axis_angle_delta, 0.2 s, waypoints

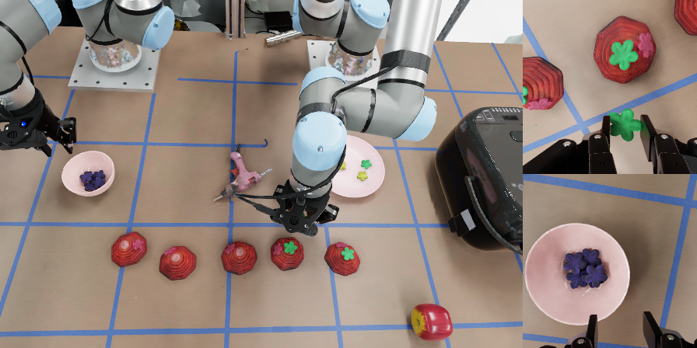R 417 -400 121, 0 0 -100, 18 -98 0, 43. L 572 158 101, 0 8 -100, -43 -90 -7, 30. Camera 857 11 802, -49 7 -87, 2 100 7

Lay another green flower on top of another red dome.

right position: 0.0 0.0 0.0; gripper: 4.4
left position: 4.6 -9.9 -1.9; rotation: -0.32 -0.25 -0.91 3.6; gripper: 0.0
